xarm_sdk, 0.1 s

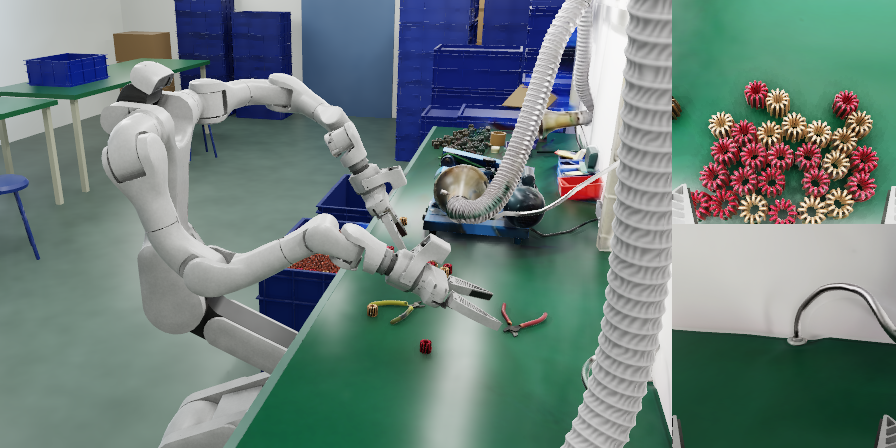R 518 -219 134, 91 3 -42, 2 -100 -2, 119. L 326 225 110, 50 0 -86, 0 -100 0, 119. Base. Camera 317 -1546 805, -10 93 -34, 99 10 0
right.set_servo_cartesian([518.2, -219.0, 133.7, -176.8, -65.1, -1.5])
right.set_gripper_position(840)
left.set_servo_cartesian([326.1, 225.2, 109.8, -179.8, -30.2, 0.2])
left.set_gripper_position(845)
base.move(0.0, 0.0, 0.0)

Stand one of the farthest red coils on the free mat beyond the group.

right.set_servo_cartesian([518.1, -219.0, 133.7, -176.8, -65.2, -1.5])
left.set_gripper_position(844)
base.move(8.0, -5.2, 0.0)
